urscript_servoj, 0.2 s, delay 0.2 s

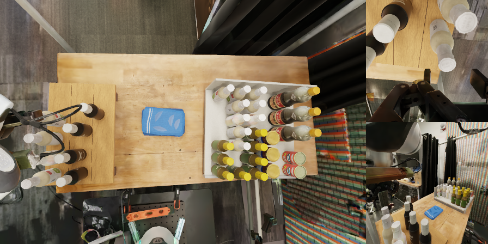R joints 35 3 2 -108 -9 125 32, 525 358 304, 25 3 -97, -14 99 0, 53. Camera 452 7 912, 8 -14 -99, -2 -99 14
servoj([0.6066, 0.0496, 0.0345, -1.8857, -0.1558, 2.1771, 0.5670])
rq_move(88)

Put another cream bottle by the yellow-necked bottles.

servoj([0.6165, 0.0665, 0.0218, -1.8645, -0.1579, 2.1734, 0.5666])
rq_move(90)
